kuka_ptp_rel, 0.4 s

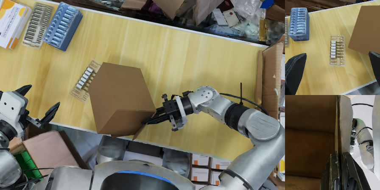R joints -76 -47 115 2 -94 27 -60, 151 17 163, -49 86 -15, -81 -39 43, 3. L joints 22 40 72 -48 -18 73 -82, 162 280 215, 76 -33 -57, -36 -93 6, 82. Camera 154 24 866, 9 1 -100, 18 -98 0

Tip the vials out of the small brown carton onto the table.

R: PTP_REL {A1 4.94, A2 5.57, A3 0.50, A4 9.07, A5 4.62, A6 6.43, A7 -7.34}
R: GRIP(0.0)
